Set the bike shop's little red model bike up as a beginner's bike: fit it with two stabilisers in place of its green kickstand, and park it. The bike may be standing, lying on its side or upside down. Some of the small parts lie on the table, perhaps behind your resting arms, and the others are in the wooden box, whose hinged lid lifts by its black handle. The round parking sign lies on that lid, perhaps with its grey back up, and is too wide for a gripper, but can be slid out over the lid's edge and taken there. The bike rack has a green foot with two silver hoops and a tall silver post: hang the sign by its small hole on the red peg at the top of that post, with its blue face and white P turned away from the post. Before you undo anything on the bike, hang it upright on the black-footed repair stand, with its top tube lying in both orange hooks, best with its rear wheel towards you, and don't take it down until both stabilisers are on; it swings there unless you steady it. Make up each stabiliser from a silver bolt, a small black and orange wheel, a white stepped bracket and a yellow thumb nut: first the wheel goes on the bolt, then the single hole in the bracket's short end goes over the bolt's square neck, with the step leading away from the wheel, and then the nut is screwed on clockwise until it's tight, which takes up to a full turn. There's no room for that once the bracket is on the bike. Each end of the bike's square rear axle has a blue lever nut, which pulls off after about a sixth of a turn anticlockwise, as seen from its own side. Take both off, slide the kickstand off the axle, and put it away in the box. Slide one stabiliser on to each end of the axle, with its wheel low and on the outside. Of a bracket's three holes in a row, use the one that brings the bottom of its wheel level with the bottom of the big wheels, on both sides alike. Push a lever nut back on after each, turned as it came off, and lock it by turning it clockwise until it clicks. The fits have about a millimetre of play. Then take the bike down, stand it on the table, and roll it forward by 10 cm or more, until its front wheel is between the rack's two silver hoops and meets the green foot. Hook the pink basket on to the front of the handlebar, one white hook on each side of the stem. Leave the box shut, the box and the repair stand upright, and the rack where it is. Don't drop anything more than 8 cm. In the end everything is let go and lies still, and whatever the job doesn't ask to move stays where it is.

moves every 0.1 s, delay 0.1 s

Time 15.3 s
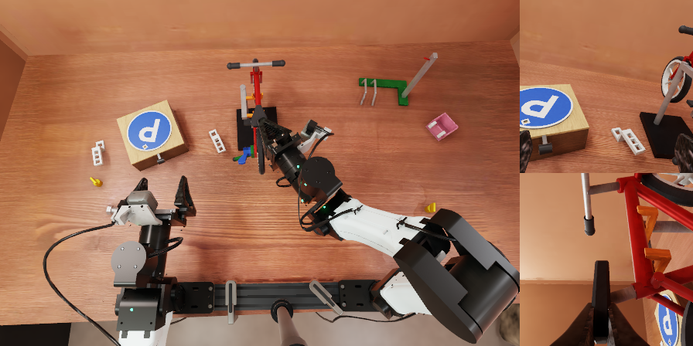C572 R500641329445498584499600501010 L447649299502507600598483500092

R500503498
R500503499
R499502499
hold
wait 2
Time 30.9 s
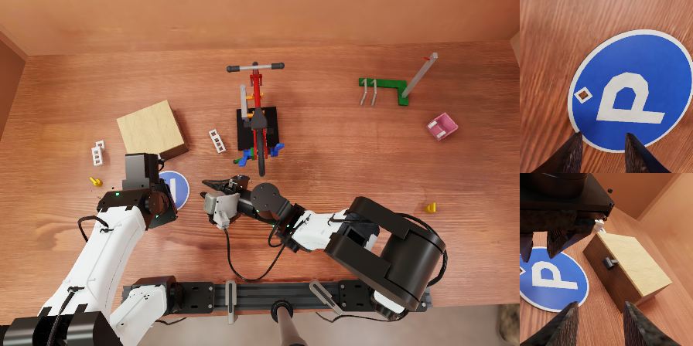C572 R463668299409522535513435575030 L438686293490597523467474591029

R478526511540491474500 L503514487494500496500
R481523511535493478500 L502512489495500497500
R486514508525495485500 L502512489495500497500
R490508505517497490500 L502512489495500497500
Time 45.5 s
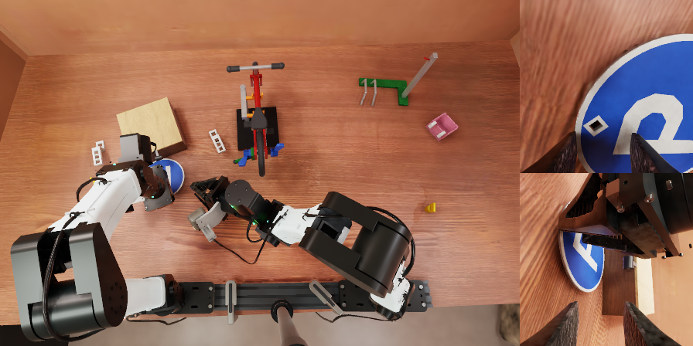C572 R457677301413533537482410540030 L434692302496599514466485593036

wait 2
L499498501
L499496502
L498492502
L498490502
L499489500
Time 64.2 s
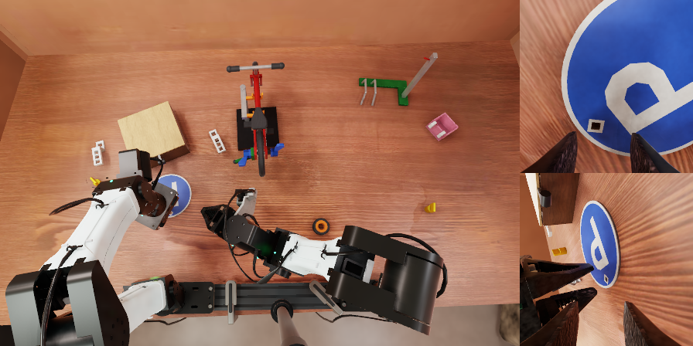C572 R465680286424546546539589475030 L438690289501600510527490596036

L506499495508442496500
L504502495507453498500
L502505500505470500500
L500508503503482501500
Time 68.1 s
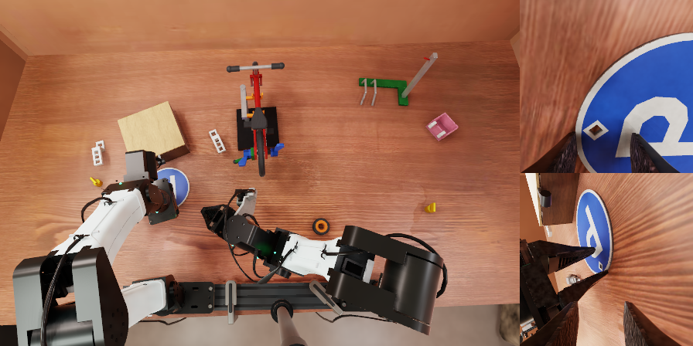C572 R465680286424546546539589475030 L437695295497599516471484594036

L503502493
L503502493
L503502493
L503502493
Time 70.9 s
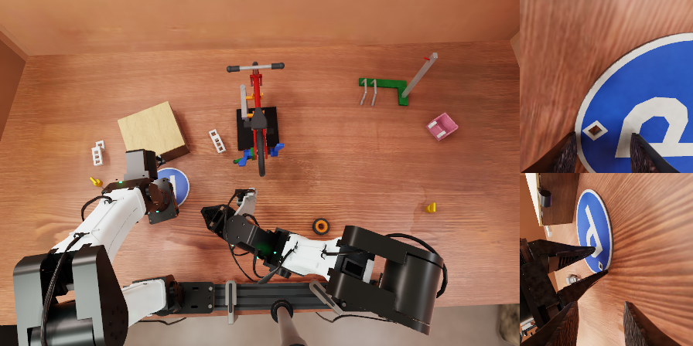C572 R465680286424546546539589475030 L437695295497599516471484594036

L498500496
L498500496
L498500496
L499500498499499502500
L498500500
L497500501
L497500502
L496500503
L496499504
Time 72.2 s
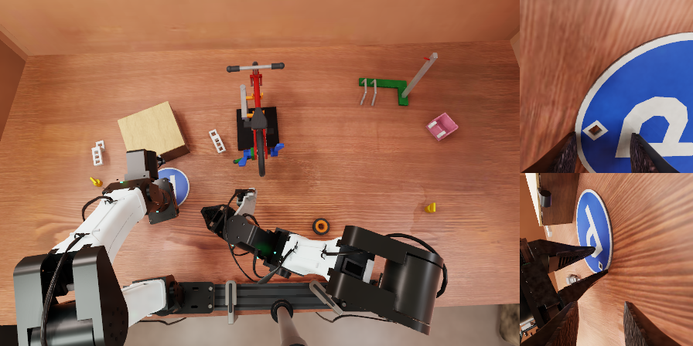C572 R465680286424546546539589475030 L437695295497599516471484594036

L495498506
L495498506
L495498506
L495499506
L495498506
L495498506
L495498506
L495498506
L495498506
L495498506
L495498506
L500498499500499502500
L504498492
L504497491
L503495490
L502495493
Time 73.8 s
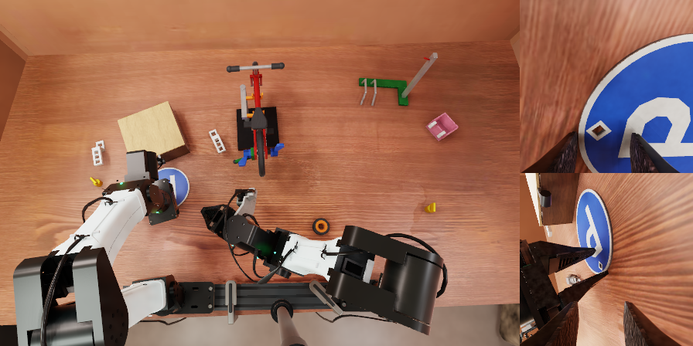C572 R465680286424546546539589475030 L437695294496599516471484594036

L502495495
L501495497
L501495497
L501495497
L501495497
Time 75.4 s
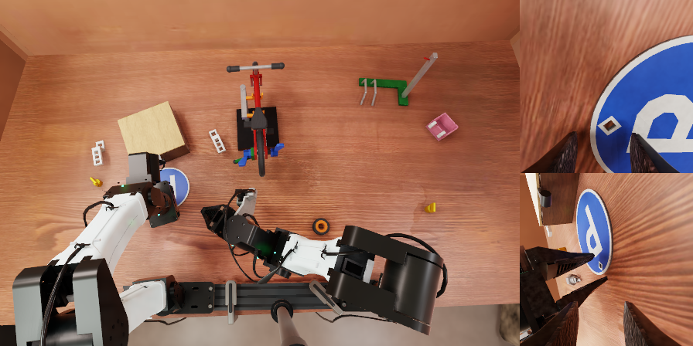C572 R465680286424546546539589475030 L438694293495599516470483594036

L494499515
L495498516
L494496519503501499500
L494496519503501499500
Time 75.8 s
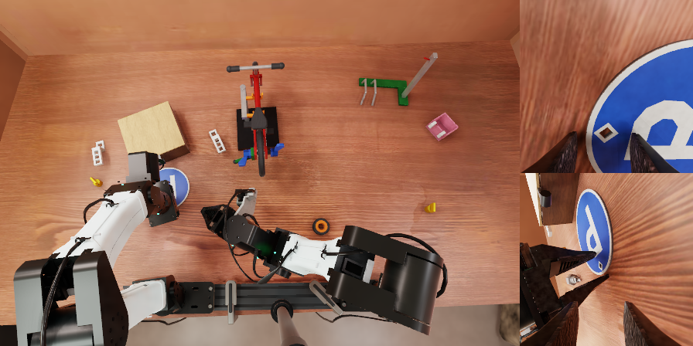C572 R465680286424546546539589475030 L437695294495599515471484594036

L495497517503501499500
L496499514
L497499513
L497499512
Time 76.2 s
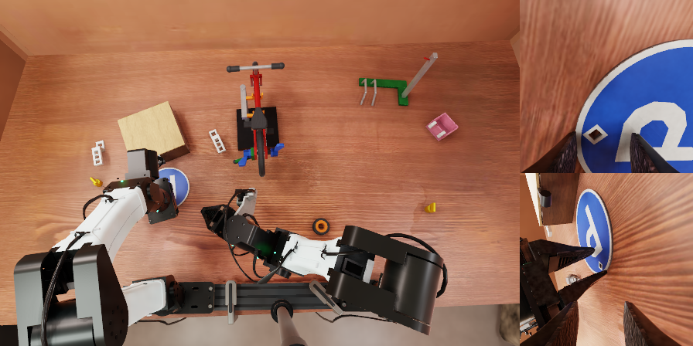C572 R465680286424546546539589475030 L437695295494599515471484594036

L497499512
L497499512
L497499512
L498499509
L498499507
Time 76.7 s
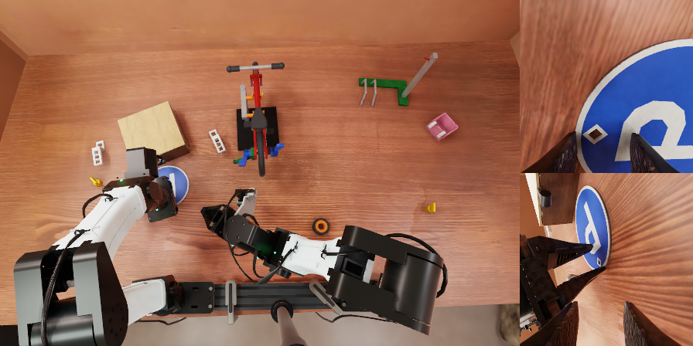C572 R465680286424546546539589475030 L436694296494599516471483594036

L498499507
L499499505
L500499505
L500499504
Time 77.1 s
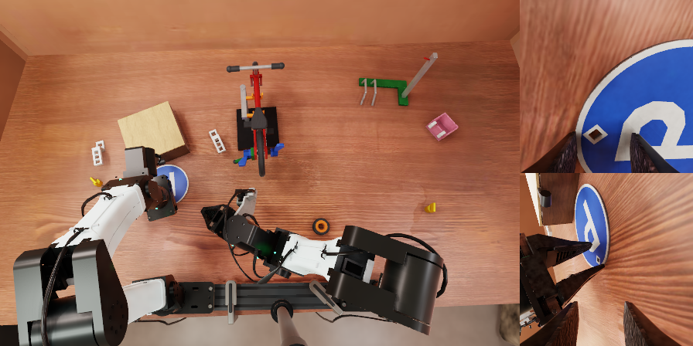C572 R465680286424546546539589475030 L436694297495598517471483594036

L500499502
hold
hold
hold
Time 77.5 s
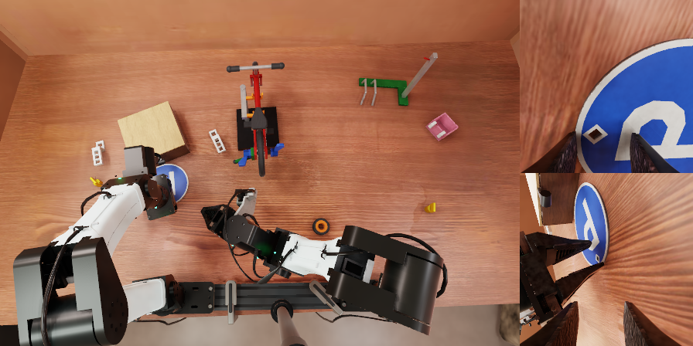C572 R465680286424546546539589475030 L436694298495598517471483594036

L499499503499500500500
L498499504
L498500503
L498500502499500500500
L498498503
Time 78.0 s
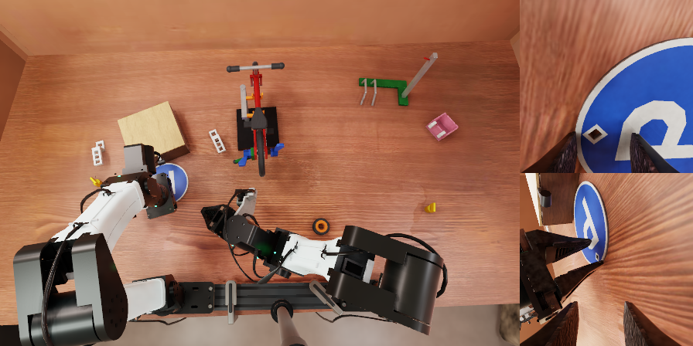C572 R465680286424546546539589475030 L436695298496599516471484594036

L497497505
L496496506
L496494507
L496492508
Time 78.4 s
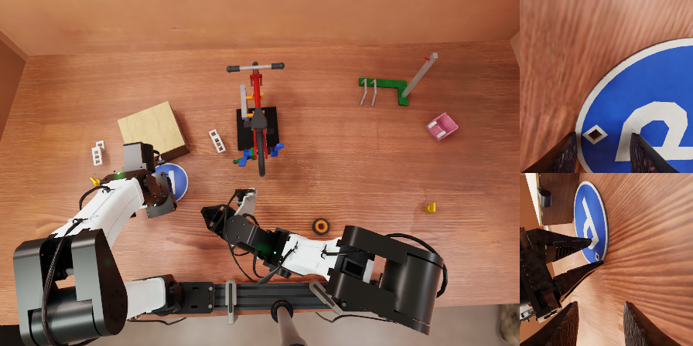C572 R465680286424546546539589475030 L436695298497599514471486595036

L495491509
L495490511503500502500
L494489513503500502500
L494489515504499502500
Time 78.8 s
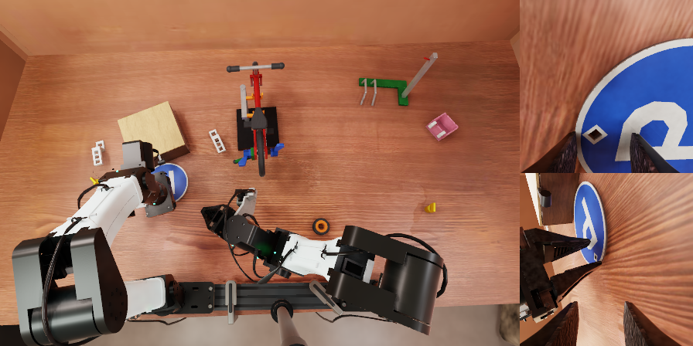C572 R465680286424546546539589475030 L436694298498599512472487595036

L493489516505499502500
L493489516505499503500
L493489516505499503500
L494490515505499503500
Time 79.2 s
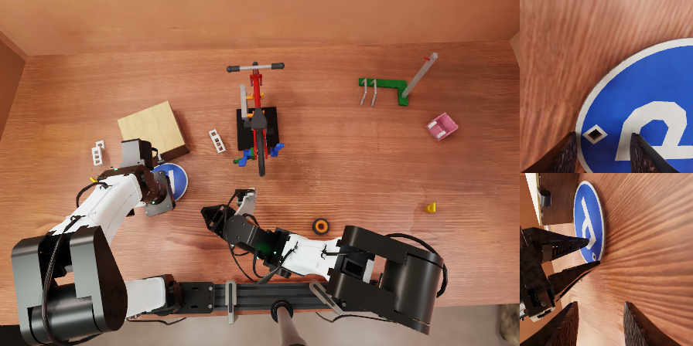C572 R465680286424546546539589475030 L435693299498599512471488595036

L494490515505499503500
L494490514505499503500
L494490514505499503500
L494492513505499503500
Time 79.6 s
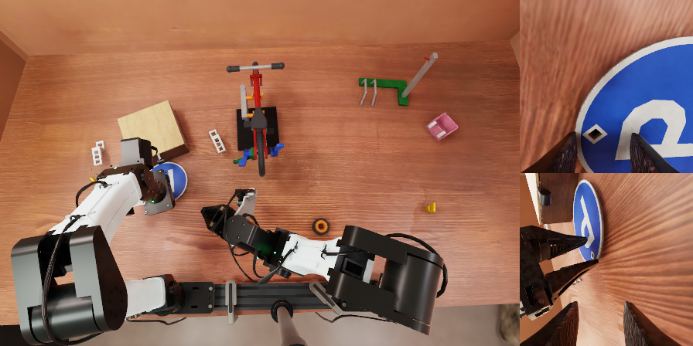C572 R465680286424546546539589475030 L435692300498599513471487595036

L495494508504499503500
L496496505502499502500
L497497503
L498497503
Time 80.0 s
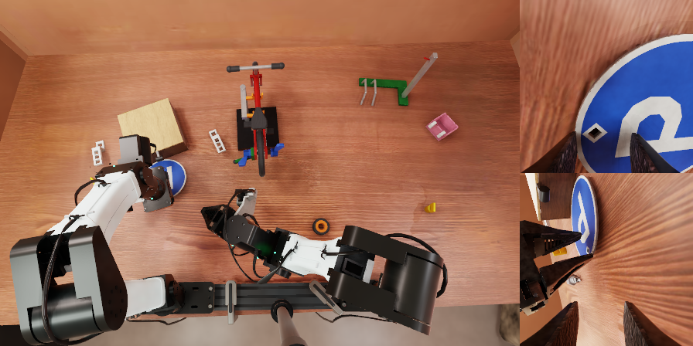C572 R465680286424546546539589475030 L434692302497599515472485595036

L498498501
L499499501
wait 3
R492505511501499499500
R484509522501498499500
R474513530501496499500
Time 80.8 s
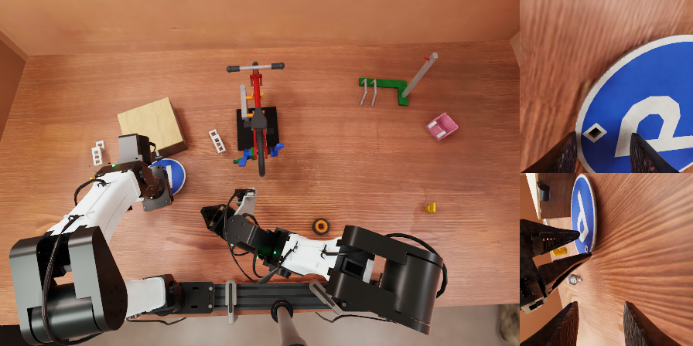C572 R463680288424546546539589476030 L434691302496599515471484594036

R471517532501495498500
R470518530500495498500
R471518529500495498500
R475517523500496499500
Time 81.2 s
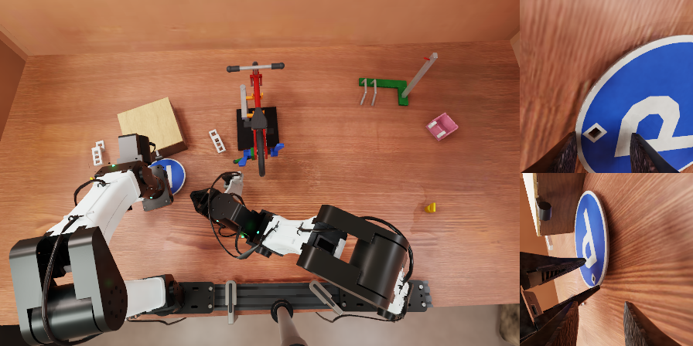C572 R454684300423546545540589477030 L434691302496599515471484594036

R480517517500496499500
R482517510499497499500
R483517508499497499500
R486516507
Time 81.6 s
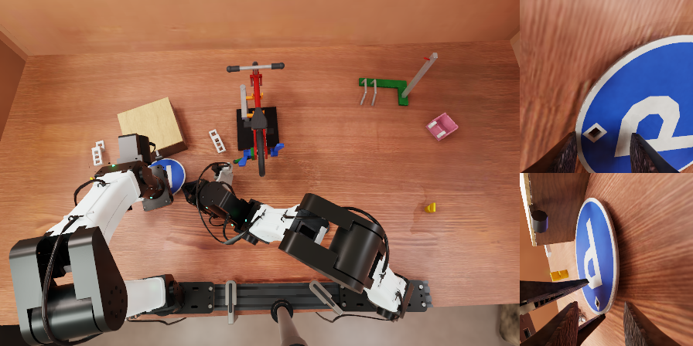C572 R449686304422545544540589479030 L434691302496599515471484594036

R489515506
R493513504
R496511503
R497510503
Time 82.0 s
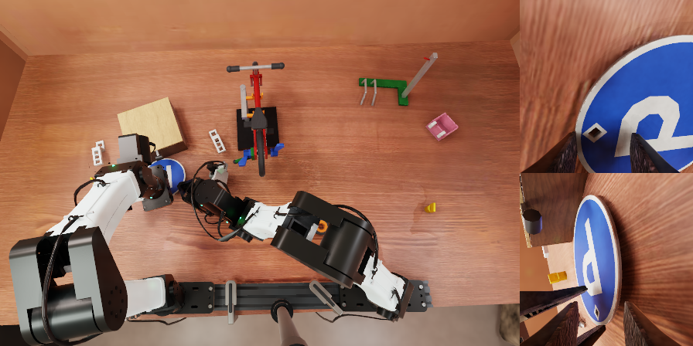C572 R446688305422545543540589479030 L434691302496599515471484594036

R497510503
R497510502
R498510502
R499509502
R500505502
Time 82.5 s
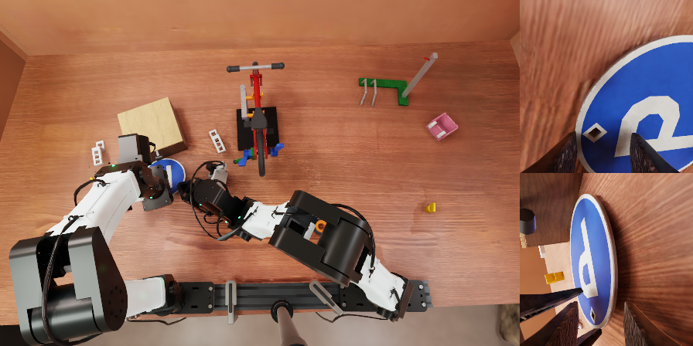C572 R446690305422546542541589478030 L434691302496599515471484594036

hold
hold
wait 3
R498500501
R495500502
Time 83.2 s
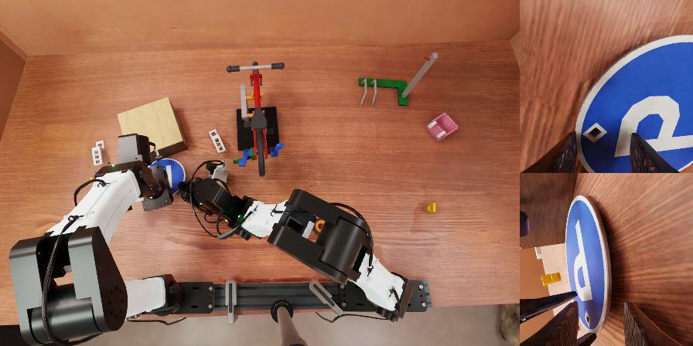C572 R445690306422546542541589479030 L434691302496599515471484594036

R493500503
R493501503
R494501503
R494501503
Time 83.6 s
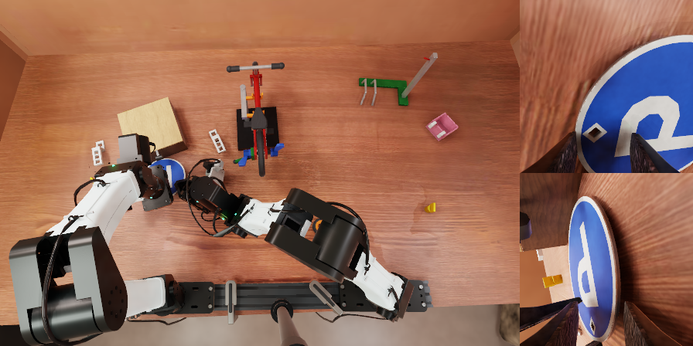C572 R443690307422546542541589479030 L434691302496599515471484594036

R493501503
R493500503
R496501502
hold
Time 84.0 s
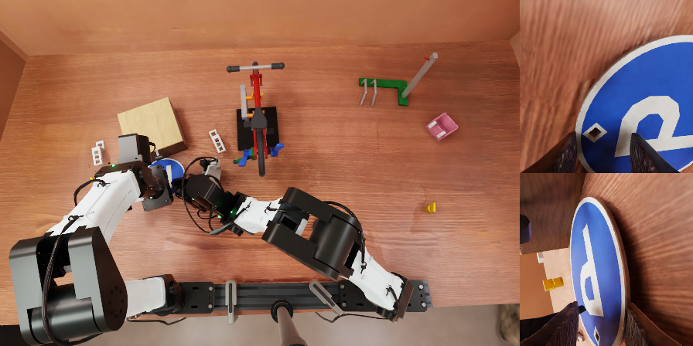C572 R441691308422546542541589479030 L434691302496599516471484594036

hold
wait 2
L500500492500501500500
L499500484499502500500
L492489486500503500500
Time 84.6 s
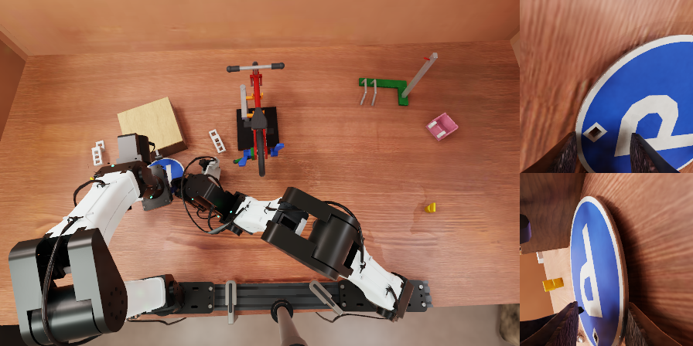C572 R441691308422546542541589479030 L433690303495598517471482594036

L487483485499504500500
L484479480497505499500
L484476475495506498500
L484476467493506497500
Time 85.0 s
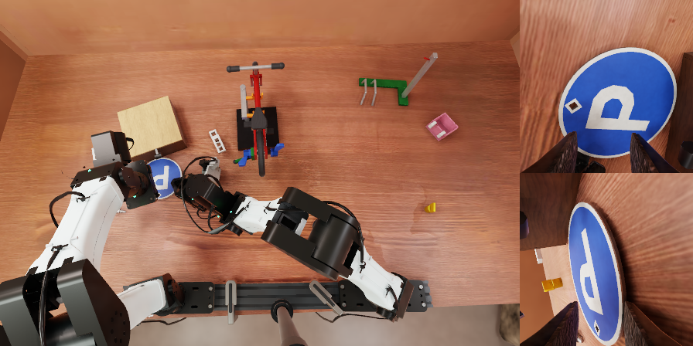C572 R441691308422546542541589478030 L424678302490596525470473592036

L484476466493506496500
R500499499500499500482 L488480469493506495500
R499499500500499500482 L491485472493506494500
R499499500500500500491 L498494476493505493500
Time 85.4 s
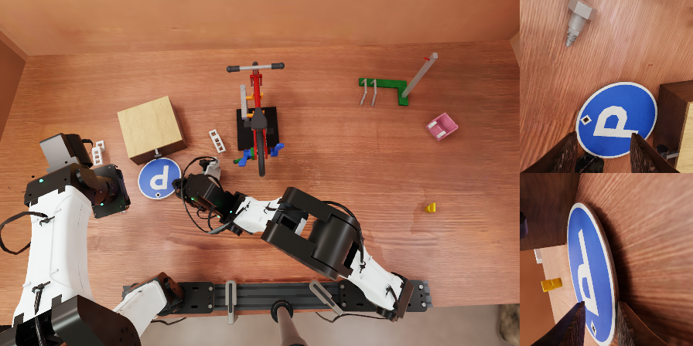C572 R441691308422547542541588478014 L414666295488597522469475592036

L503500480493504492500
R497484502501500503500 L511507485494504492500
R495470503502500505500 L514511488494504492500
R494468503502500504500 L516513488494504491500
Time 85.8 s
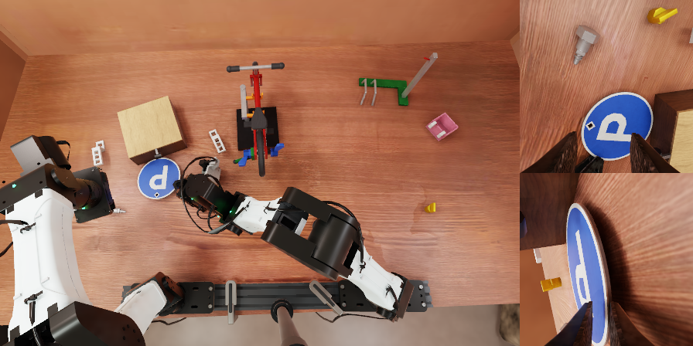C572 R441691308422547542542588478013 L411663292487597522470475592036

R494465504502500505500 L516513488494504491500
R495476503502500504487 L516513489494504491500
R497487502501500502487 L517514489494504492500
R498488502 L513512492495503493500
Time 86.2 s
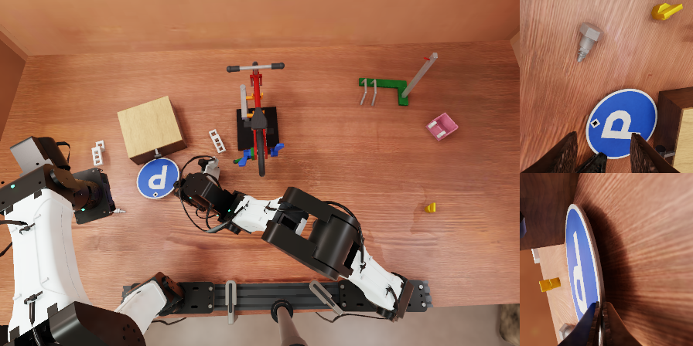C572 R440691308423548541543588478005 L412663291491597520471478593036

R498488502 L510511493496502495500
R497472502502500504500 L508511494496501496500
R496456503503500506497 L506510494497500497500
R494451499503500506497 L504508495497500498500
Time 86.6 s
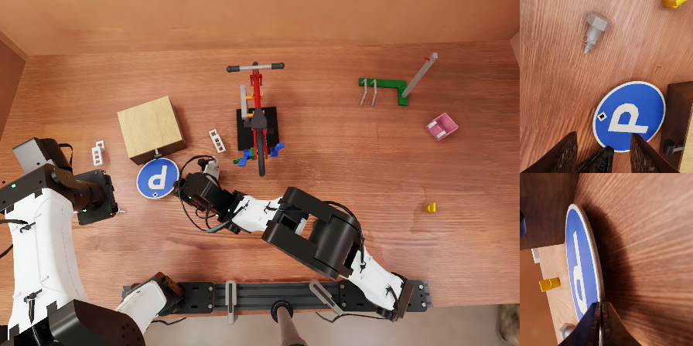C572 R440691308423549541543587477005 L414665290494598519471480594036

R492448494504500507497 L502505497
R498455489503501505497 L501502499
R505464483501501503497
R508467480
